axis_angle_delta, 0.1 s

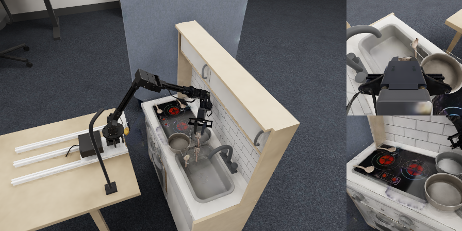R 337 -148 102, -44 -69 -58, -80 60 -10, 24. Camera 11 -735 864, 24 67 -71, 94 -34 0

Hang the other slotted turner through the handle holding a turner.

position: -0.5 -0.5 -2.2; rotation: 0.11 0.97 0.20 1.7; gripper: 0.0
